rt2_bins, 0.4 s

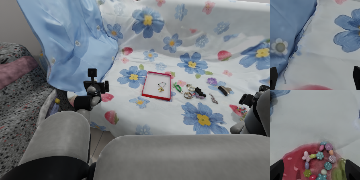R 440 -667 82, 48 -41 -77, -64 -77 1, 71. L 540 272 181, 93 1 -37, 1 -100 0, 89. Base. Camera 60 62 617, 69 -1 -72, -1 -100 1

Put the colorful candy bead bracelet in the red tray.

0 127 124 122 129 127 127 54 128 128 128 128 128 128 3 128 128 128
